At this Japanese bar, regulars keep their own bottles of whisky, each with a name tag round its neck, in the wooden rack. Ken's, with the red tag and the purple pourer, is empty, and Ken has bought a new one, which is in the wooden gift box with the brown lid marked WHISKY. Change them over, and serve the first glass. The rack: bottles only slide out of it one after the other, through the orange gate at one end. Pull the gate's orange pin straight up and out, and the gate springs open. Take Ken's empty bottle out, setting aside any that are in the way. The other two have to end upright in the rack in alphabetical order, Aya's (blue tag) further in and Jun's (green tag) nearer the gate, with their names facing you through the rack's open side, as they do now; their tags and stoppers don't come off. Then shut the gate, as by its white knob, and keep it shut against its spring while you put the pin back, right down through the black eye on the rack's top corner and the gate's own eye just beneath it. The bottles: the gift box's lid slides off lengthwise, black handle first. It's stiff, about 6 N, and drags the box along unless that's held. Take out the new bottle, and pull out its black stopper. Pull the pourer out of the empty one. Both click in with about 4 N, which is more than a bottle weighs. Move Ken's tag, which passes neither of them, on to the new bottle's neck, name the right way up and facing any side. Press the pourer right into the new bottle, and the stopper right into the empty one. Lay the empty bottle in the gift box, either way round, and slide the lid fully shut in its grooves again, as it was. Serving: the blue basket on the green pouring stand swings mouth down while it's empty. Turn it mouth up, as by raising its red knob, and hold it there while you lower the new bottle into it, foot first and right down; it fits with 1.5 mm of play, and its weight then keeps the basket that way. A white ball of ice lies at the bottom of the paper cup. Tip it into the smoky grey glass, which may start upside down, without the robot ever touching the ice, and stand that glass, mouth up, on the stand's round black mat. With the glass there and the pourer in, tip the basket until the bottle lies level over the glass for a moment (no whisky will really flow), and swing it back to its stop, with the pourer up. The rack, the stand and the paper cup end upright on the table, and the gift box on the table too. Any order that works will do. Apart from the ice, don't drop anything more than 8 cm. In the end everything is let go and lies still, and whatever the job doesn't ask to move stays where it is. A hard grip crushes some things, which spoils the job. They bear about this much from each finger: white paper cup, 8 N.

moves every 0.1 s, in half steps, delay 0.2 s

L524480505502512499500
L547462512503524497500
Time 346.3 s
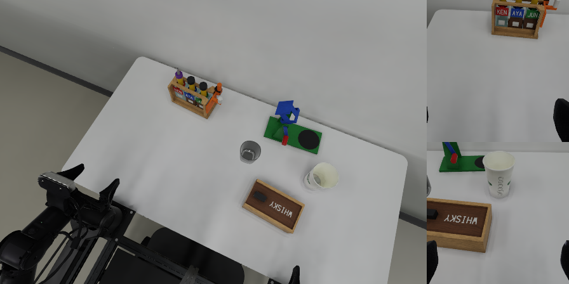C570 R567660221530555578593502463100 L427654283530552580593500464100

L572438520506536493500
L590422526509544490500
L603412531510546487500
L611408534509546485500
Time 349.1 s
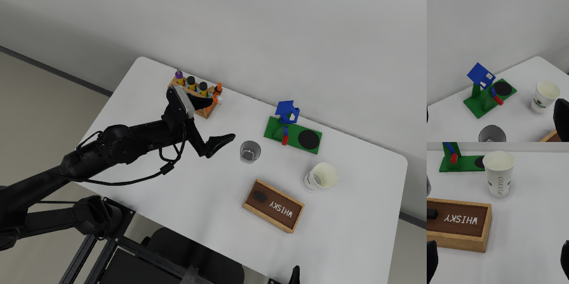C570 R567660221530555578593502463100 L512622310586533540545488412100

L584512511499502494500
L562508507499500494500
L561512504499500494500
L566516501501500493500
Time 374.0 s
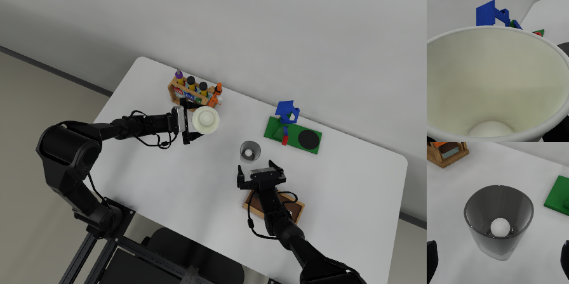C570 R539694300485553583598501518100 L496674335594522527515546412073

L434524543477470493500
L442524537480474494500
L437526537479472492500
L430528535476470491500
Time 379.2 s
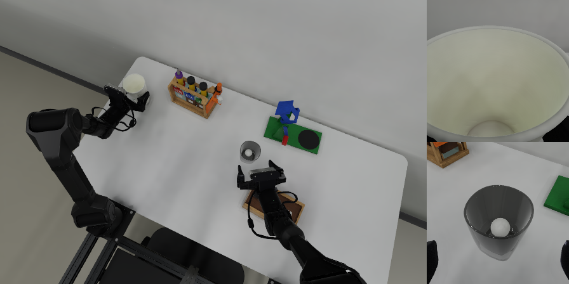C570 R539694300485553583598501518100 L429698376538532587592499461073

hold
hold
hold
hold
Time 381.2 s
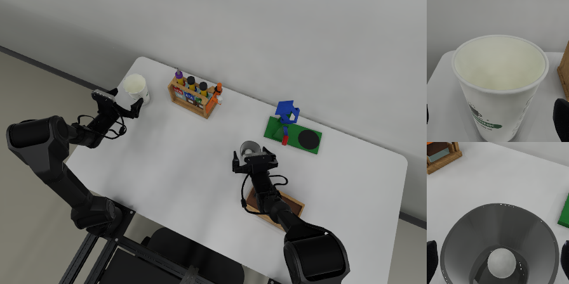C570 R536703315485552584599501516100 L423688364535530588593501463099

R503502501498502501460 L517462479490486507460
R503500501498502501460 L537474510480484513460
R503500501500500500460 L560482526472488515460
R502502499497500499460 L568482535469494514475
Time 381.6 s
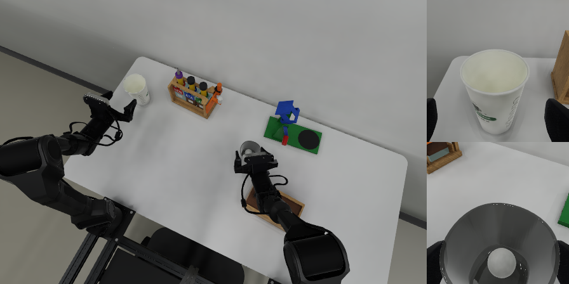C570 R536703315485552584599501516073 L424680359528535589595505469066

R502502499497500499460 L561484530474498511488
R502502499498500501460 L565476524476498511500
L569470517476498511500
L575464517474500511500
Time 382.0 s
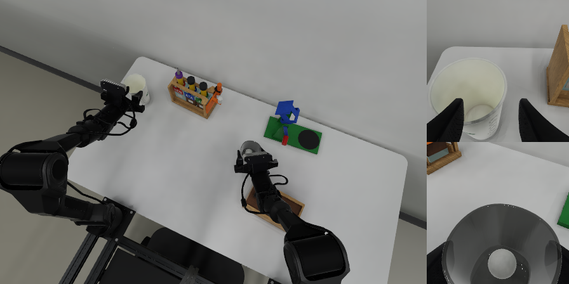C570 R536703315486552584599501516073 L436678365521553582595509470041

R505482498500502500490 L577462516474500510500
R511464495 L577462516474502510500
R514448496 L577466516472502506500
R539448494504510500490 L578482513471510504500
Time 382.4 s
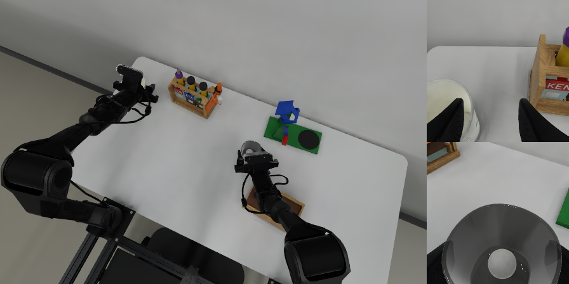C570 R538702314487555583599501515073 L449671369518564575594510469041

R562452492507516501490 L577492512472516501500
R578460489509518500490 L578498509475520498500
R586468486509522500490 L569498507481520496500
R584470482509522500490 L560498506487520495500
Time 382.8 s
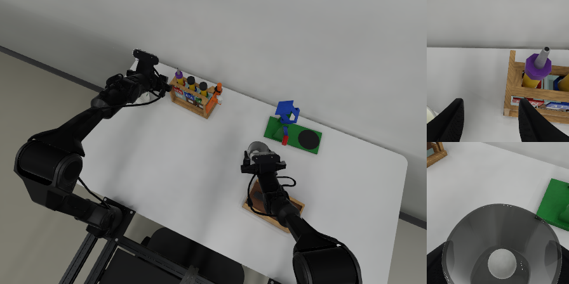C570 R546699312492556583600501509073 L459669372521574564592506462041

R583468481511520500490 L552496508491518495500
R556466493513514501490 L537496503494514496500
R556464499513514501490 L522498499497508499500
R564462502515516500490 L512498497
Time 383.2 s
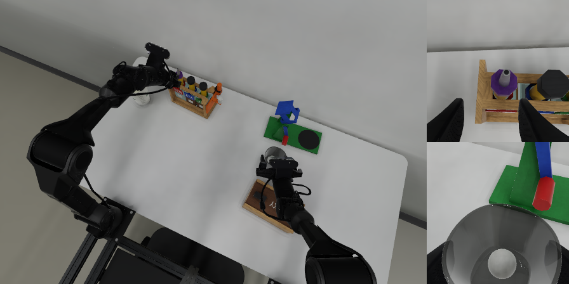C570 R560699307503558582600501496073 L467669374529577557589501454041

R579462500515518500490 L508498499
R584462517513518501490 L508498499
R579460535513516501490 L507498497
R573460551513512501490 L505498498
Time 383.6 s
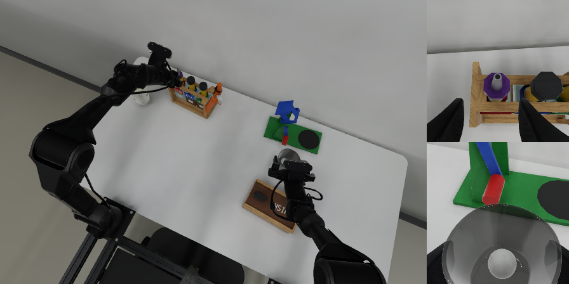C570 R572699306511557581599502486073 L468669374530577556588500453041

R563466564513508499490
R556474571508504499490
R550476578508502499490
R550476578507502497490
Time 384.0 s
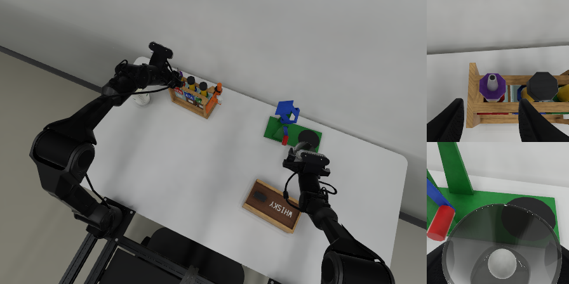C570 R585696316516555582598502479073 L469669373530577556588500452041

R550476572507502497490
R545476563507502497490
R531476545507500497490
R523482538507500497490
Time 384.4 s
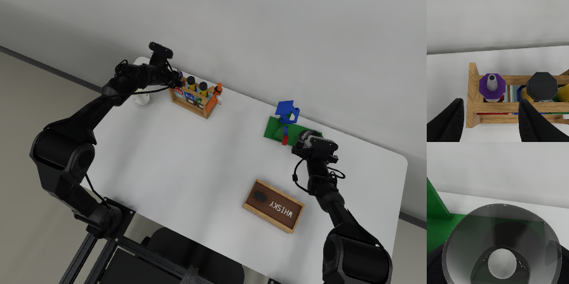C570 R592696325518555581597502477073 L469669373530577556588500452041

R520488535507500497490
R516486530509500496490
R511490524509500496490
R506490519509500496490
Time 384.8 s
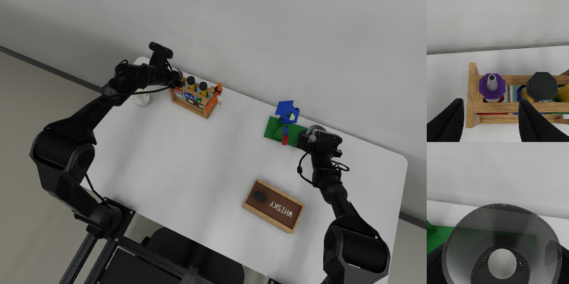C570 R596699329519556581597501476073 L469669373530577556588500452041

R504490518510500498490
R503484516510498498490
R501488513510498498490
R500494511508500499490
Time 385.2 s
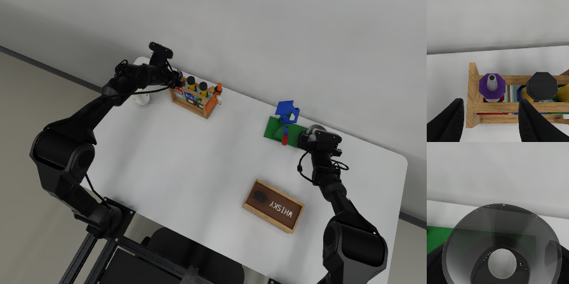C570 R597700330520556581597501476073 L469669373530577556588500452041

R500500511508500499490
R500502509508500499490
R500502509505498498490
R499500507
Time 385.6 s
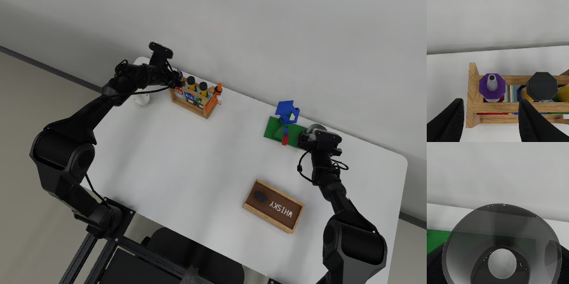C570 R597700331520554582597501476073 L469669373530577556588500452041

R498500505
R497500503
R497500503
hold
hold
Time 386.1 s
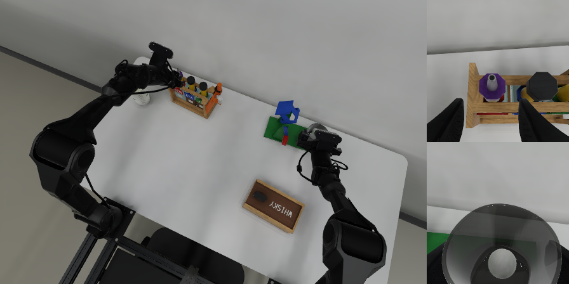C570 R597700332520553583597501476073 L469669373530577556588500452041

hold
hold
hold
R500500500500500500527 L504510509
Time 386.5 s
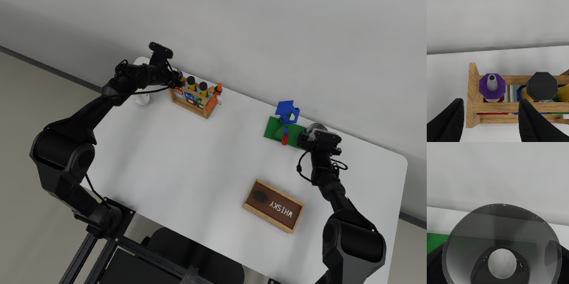C570 R597700332520552583597501476073 L469669373530577556588500452041

R500500500500500500527 L510522517
R500500500500500500522 L513532525
L515538528
R498484486 L515536528
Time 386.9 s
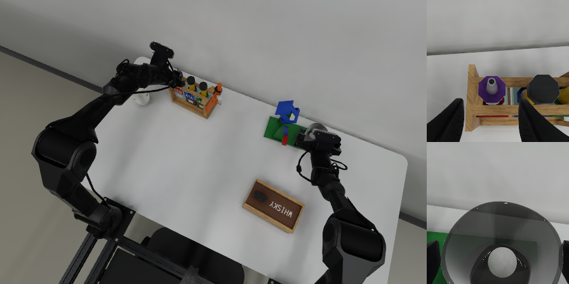C570 R597701332520553583597501476099 L470672375530578555588500452041

R492472468 L515532528
R487456451 L509520520
R484442444 L506510513
R487444451 L501502508
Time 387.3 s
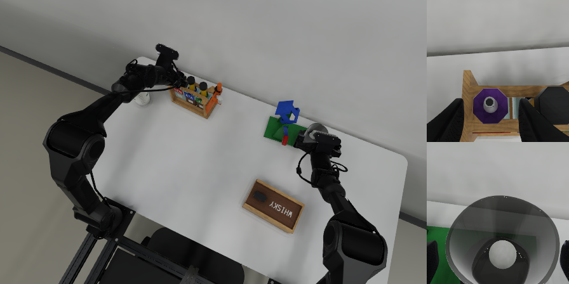C570 R596698327520553582597501476099 L472677378530578555588500452041

R490452458 L501500508
R493470475 L501500506501500497460
R497484484 L501500506501500497460
R500494489 L500502504501500497475
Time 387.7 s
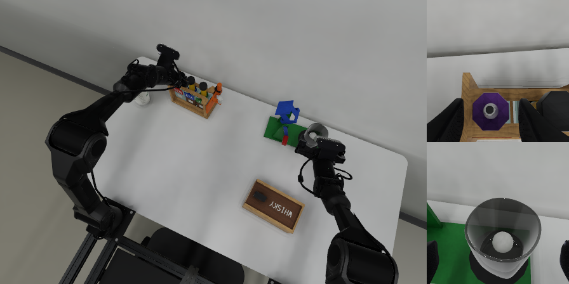C570 R594691322520552583597500477099 L472677379530578555588500452026

R499496492 L500500504502498499476
R499496494 L499502503500498500476
R499494494 L498490501
R500496496 L498476501
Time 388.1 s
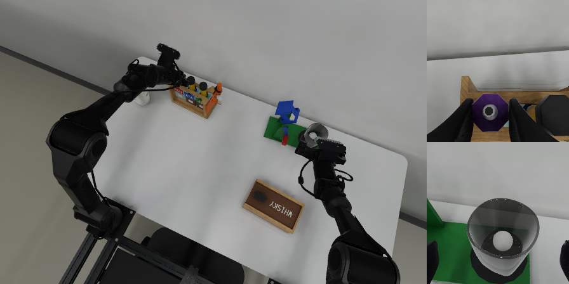C570 R594691321520552583597500477099 L472677379531577556588500452025

R500498496 L497466499
L497458499
L498458501
L498456501
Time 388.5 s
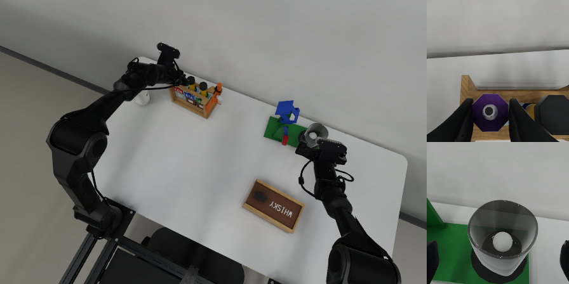C570 R594690321520552583597500477099 L472676379530579554588499452025

L499452503
L499448503507500497490
L497456499
L497462499
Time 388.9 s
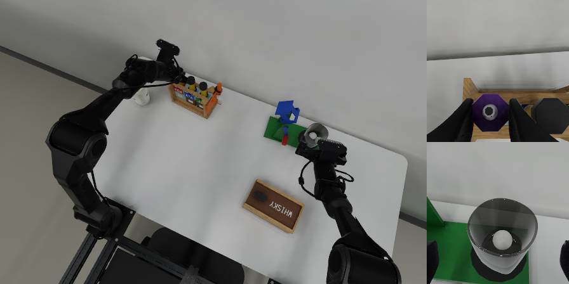C570 R594690320520552583597500477099 L472672379530578554588499452025

L498468495
L497476493
L497482493
L497486493
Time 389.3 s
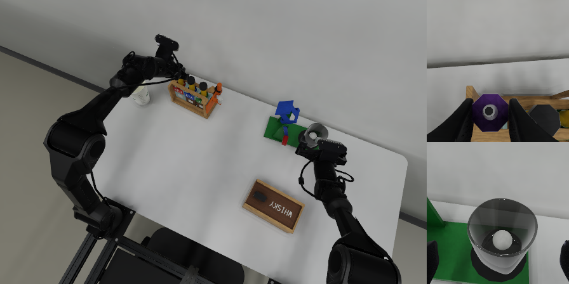C570 R594690320520552583597500477099 L473668380531577556588500452025

L497488493
L498490495
L498494496
hold
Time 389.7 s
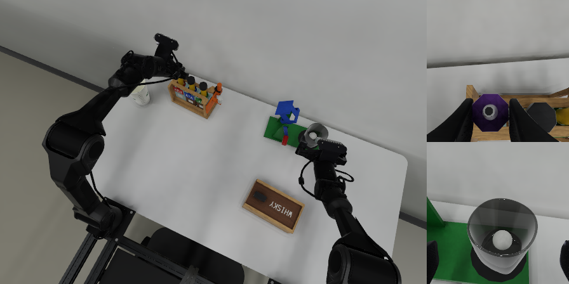C570 R594690320520552583597500477099 L473667379531577556588499452025

hold
hold
hold
L495502474499502498490
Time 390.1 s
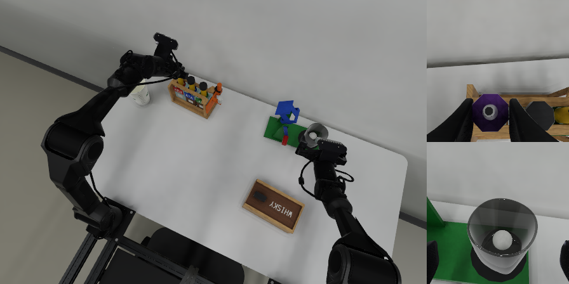C570 R594690320520552583597500477099 L473667379531577556588499452025

L491502445498504495490
L492520429499504492490
L498538431501504488490
L500548436502502486490
L492558449502498490490
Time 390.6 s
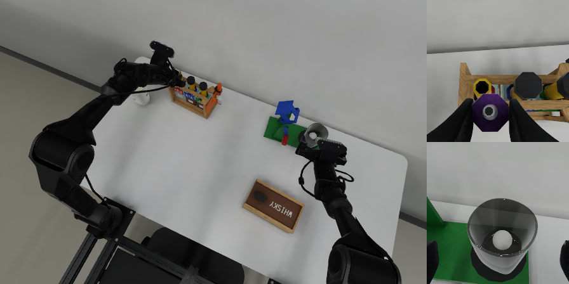C570 R594690320520552583597500477099 L470670367535577553587495451025

L485564456503492492490
L481568462505488496490
L472570466503486501490
L465568470502484505490
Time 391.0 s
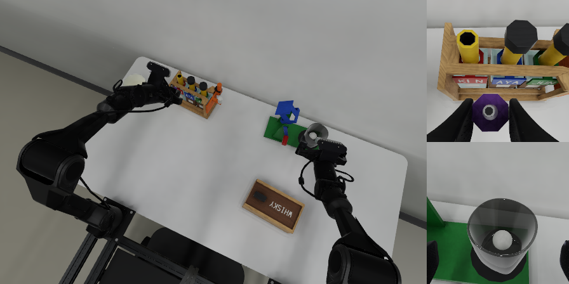C570 R594690320520552583597500477099 L467681359535576555588492454025

L460568470502484505490
L461572482503482507490
L464576494502482510490
L469572505502484510490
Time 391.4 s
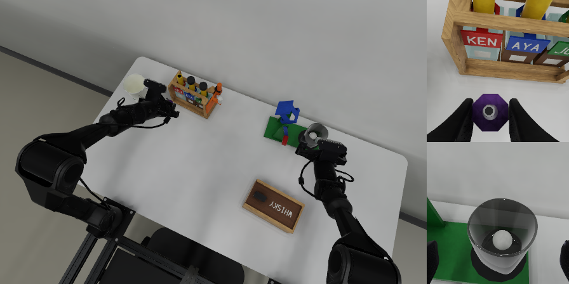C570 R594690320520552583597500477099 L462690354529576558592495461025

L482568513500490509490
L493556518501494506490
L499546518
L503538516
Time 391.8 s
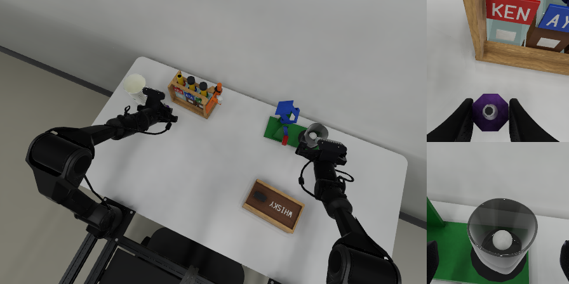C570 R594690320520552583597500477099 L458701356521577560595499468025

L503532512
L501530508
L501522506
L500522504
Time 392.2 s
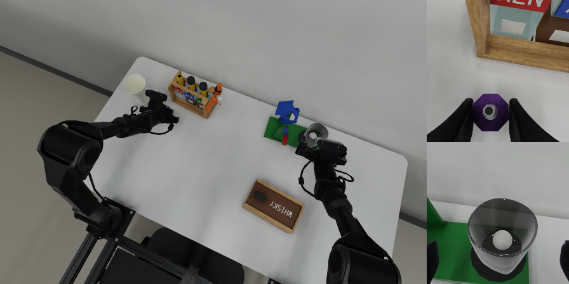C570 R594690320520552583597500477099 L458705357521577560595500468025

L499522503
L499522503
L498520501
L498520501
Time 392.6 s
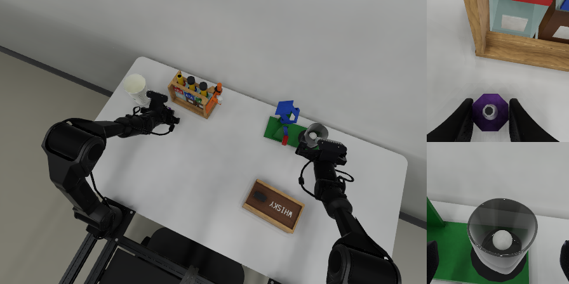C570 R594690320520552583597500477099 L459707358521577560595500468025

L497520499
L499520498
L499516498
L497514497
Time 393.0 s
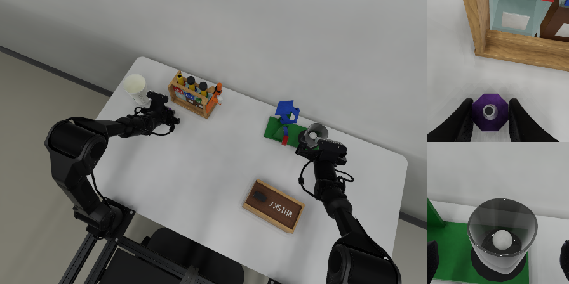C570 R594690320520552583597500477099 L459708358521577561595500468025

L498514496
L498514496
L498512496
L498512496
L498508496
